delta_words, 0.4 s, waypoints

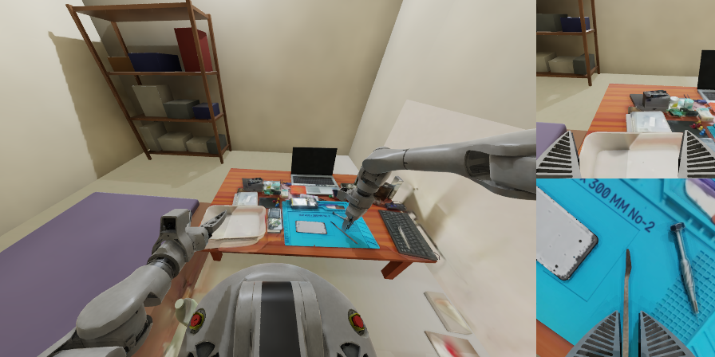R 394 648 464, 0 100 0, 83 0 56, 20. L -221 427 367, 1 37 93, 100 -1 -1, 119. Base. Camera 689, 0 59 81, 100 0 0

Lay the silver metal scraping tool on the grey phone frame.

R left 1 down 20 close 1 B500500500
